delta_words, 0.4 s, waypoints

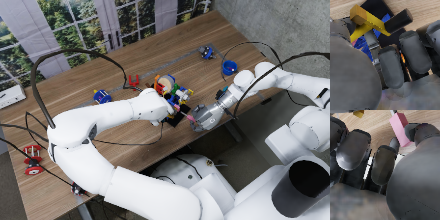R 127 934 483, -60 67 44, 64 7 76, 13, tips -53 -143 232, -53 -165 234, -24 -130 145, -1 -129 144, 15 -131 138. L 33 931 518, 53 84 -10, -69 50 53, 15, tips -52 156 219, -53 180 219, -26 152 124, -7 162 127, 13 158 114. Camera 1093, 0 87 50, 100 0 0

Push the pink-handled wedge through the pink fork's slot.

R left 4 up 1 away 7 tipnear 1 close 13i500500500r500500500l500500500 L right 0 tipaway 0 close 15t500499500i500500500
